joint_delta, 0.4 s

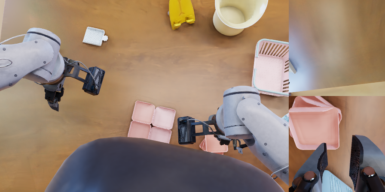R joints -37 -51 20 -100 -41 -47 85, 350 -153 69, 0 0 -100, 96 26 0, 25. L joints 18 -33 2 -98 41 -42 -58, 362 293 83, 0 1 -100, -100 0 0, 120. Camera 171 13 1010, 23 6 -97, 24 -97 0

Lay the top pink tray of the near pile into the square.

R505498463528454506438499 L500500500500500500500501
